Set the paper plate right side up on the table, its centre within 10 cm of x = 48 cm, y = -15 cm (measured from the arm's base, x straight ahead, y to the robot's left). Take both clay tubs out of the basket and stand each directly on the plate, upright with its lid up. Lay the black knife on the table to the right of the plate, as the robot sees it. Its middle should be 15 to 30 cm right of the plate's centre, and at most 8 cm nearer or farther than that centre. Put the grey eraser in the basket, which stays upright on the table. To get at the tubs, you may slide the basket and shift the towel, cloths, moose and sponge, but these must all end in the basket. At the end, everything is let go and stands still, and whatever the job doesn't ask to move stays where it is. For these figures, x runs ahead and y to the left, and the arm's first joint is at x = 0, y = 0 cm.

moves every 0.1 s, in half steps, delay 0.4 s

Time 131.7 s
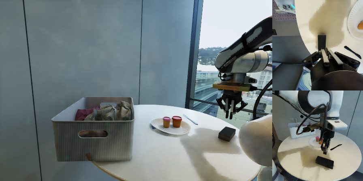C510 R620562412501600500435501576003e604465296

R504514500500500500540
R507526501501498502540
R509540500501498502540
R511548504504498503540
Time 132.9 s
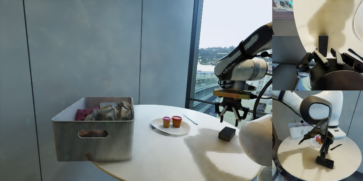C510 R620573411499600499434501575070e604463302

R509530505
R509514505
R507506505504500498460
R507504505504500498460
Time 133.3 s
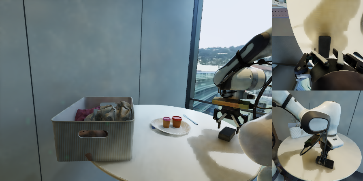C510 R620583411499600499433500574076e604462306

R507504505504500498460
R507504505504500498460
R508504503502500499460
R507504501502500499460
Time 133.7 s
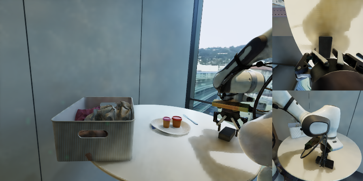C510 R621585411499600499433500574063e604462308

R506504499502500499460
R504504498502500499460
R503502496
R503502496
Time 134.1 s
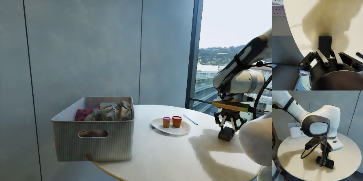C510 R621585412499600500433500575046e604462308

R503502496
R503502496
R502490495
R500478496
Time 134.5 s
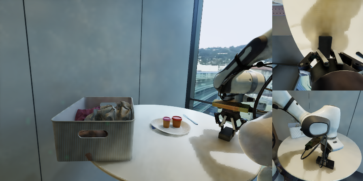C510 R621585412499600500433499575046e604462308

R500438496
R497400495
R496360496
R494336496
R491370495
R488414495
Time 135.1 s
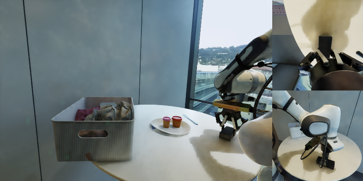C510 R622582412500600501433499575046e604462305

R485454492
R485476492
R484480495495500503490
R485480496
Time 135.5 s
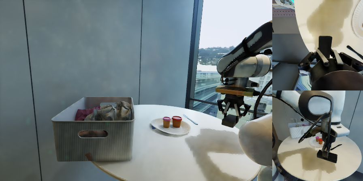C510 R623564412500600503433498574046e604464297

R486480498
R489484501
R489490501
R492496502
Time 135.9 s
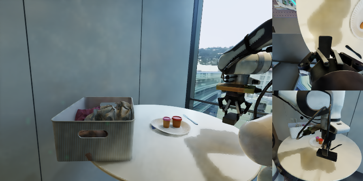C510 R623563412501600501433500574046e604465296

R496500500
hold
hold
hold
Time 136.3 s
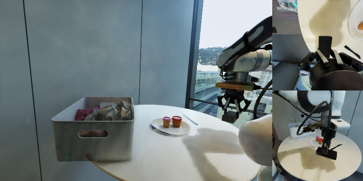C510 R622561412500600500433500574046e604465296

R471494501500494500490
R441484502500490500490
R418476505501484502490
R433478504501488502490
R430476503501488502490
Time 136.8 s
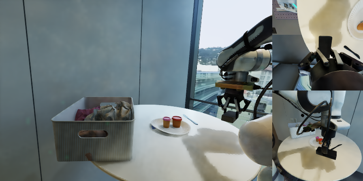C510 R621561412499600500433499574046e604465296

R428474504501488502490
R416472506501486502490
R436478505503490501490
R433478504503490501490
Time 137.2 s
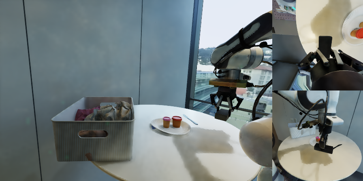C510 R611558412498600500428499569046e604465295

R428476504501490502490
R415472504501488502490
R436478505501492502490
R434476506501490502490
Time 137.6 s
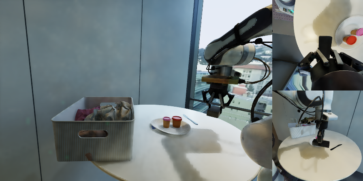C510 R600555413497600501423497564046e605465294

R429476506501490502490
R417472508501486502490
R435480508500490500490
R433482509500490500490
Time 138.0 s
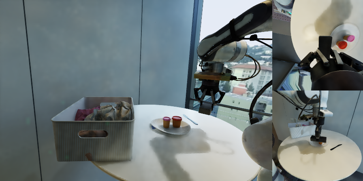C510 R589551413496600501419496558046e606465295

R427482511498490501490
R415480513498488501490
R435486512497492499490
R431488514497490499490
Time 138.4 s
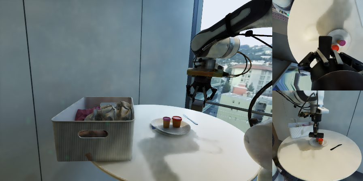C510 R578547413495600502415494552046e606465295

R425490515498490501490
R412486517498488501490
R432492516498490501490
R427492516497492499490
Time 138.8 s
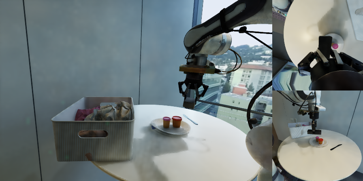C510 R567544414494600502412493546046e606464298

R423494516497490499490
R410492517498490501490
R429494515497492499490
R427496516497494499490
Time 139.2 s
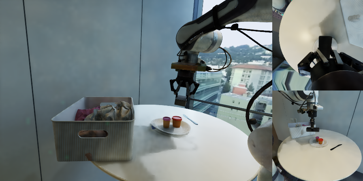C510 R556542414492600502409492540046e605463302

R422496518498494501490
R409496518498492501490
R428500518
R425502519500494500490
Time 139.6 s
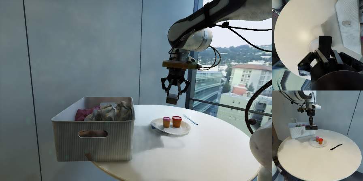C510 R545540415492600502406492534046e603462306

R419504520500494500490
R403502521500492500490
R423504520
R418506523501494502490
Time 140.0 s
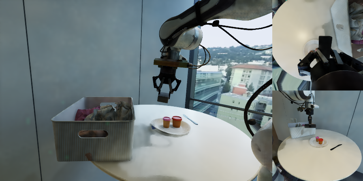C510 R534539415491600501405491529046e600461311

R414508525501494502490
R401506526501492502490
R420508524
R415508526501496502490
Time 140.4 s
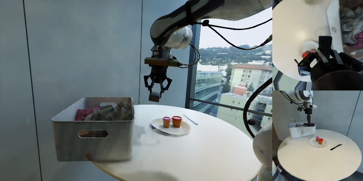C510 R522538415491600500403491524046e596460317

R410510526502494504490
R400508527502492504490
R418510525
R414510525501496502490
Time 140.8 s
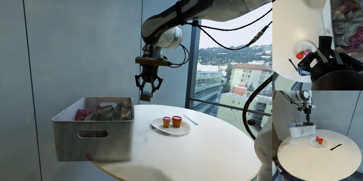C510 R512538416491600500402491520046e593460322

R409510527501494502490
R398508528504492503490
R418510525
R417510526503496501490
